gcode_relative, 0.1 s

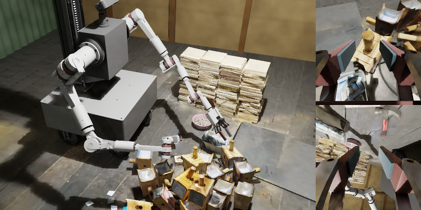R 493 -144 225, -10 79 -61, -94 -28 -20, 37. L 784 21 194, 69 -35 -64, -45 -90 1, 45. Camera 873 -1470 1412, -28 77 -56, 94 34 0

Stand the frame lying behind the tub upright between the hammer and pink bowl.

T1 G91 G1 X0.0 Y0.0 Z0.0 A0.0 B0.0 C0.0 S36.4
T2 G91 G1 X-0.1 Y-1.7 Z0.5 A0.0 B0.0 C0.0 S46.3
